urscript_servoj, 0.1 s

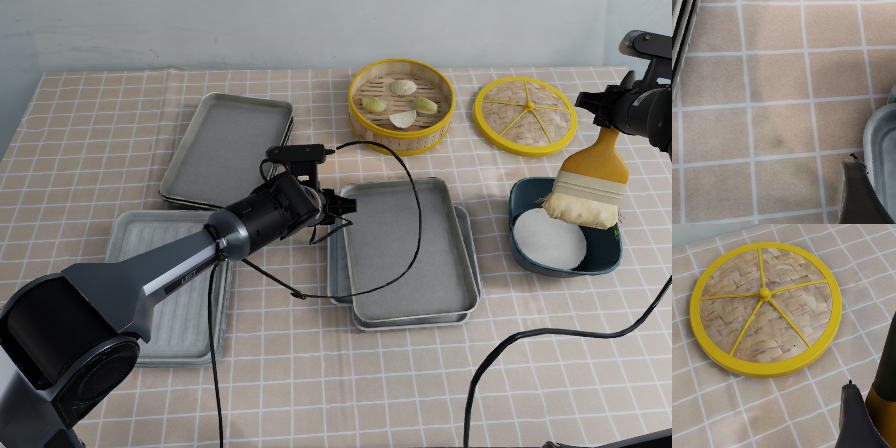R joints -12 95 -84 -8 36 12, 465 -423 242, 69 -25 -68, -33 -94 0, 29. L joints -40 109 -81 24 38 -55, 397 22 95, 51 -14 -85, -6 -99 12, 24. Camera -3 -2 727, 50 -1 -86, -2 -100 0
servoj([-0.2083, 1.6570, -1.4651, -0.1471, 0.6229, 0.2008]) # right
rq_move(180) # right
servoj([-0.7029, 1.9103, -1.4197, 0.4119, 0.6577, -0.9601]) # left
rq_move(194) # left

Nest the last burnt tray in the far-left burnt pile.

rq_move(255) # right
servoj([-0.8231, 1.8200, -1.1826, 0.5109, 0.4529, -1.3894]) # left
rq_move(192) # left
